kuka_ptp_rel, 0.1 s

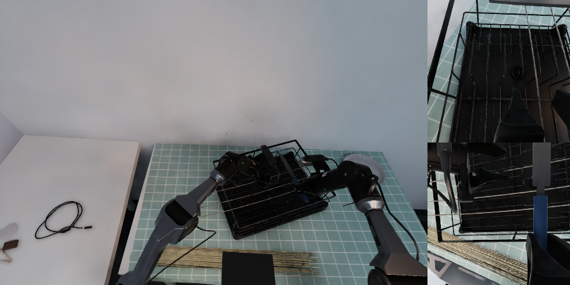R joints 3 86 -77 19 72 -17, 325 -232 228, 23 29 -93, 27 -94 -23, 15. L joints -37 133 -127 -25 52 40, 428 -134 149, 23 -63 -74, -93 -36 1, 42. Camera -50 53 925, 63 4 -77, 6 -100 0

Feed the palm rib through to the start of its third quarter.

R: GRIP(0.0)
L: PTP_REL {A1 -0.06, A2 0.40, A3 -0.22, A4 0.21, A5 0.18, A6 -0.05}
L: GRIP(36.7)
